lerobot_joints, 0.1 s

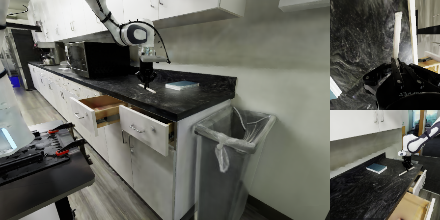R joints -4 23 5 -110 -2 131 -76, 620 16 62, -2 2 -100, -97 22 2, 9. Camera 87 -737 248, 63 70 -34, 74 -67 1
{"j1.pos": -3.9, "j2.pos": 23.2, "j3.pos": 5.4, "j4.pos": -109.9, "j5.pos": -1.9, "j6.pos": 131.2, "j7.pos": -75.8, "grip.pos": 11}

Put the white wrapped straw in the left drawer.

{"j1.pos": -1.3, "j2.pos": 17.3, "j3.pos": 6.7, "j4.pos": -119.1, "j5.pos": -3.2, "j6.pos": 135.6, "j7.pos": -72.7, "grip.pos": 10}
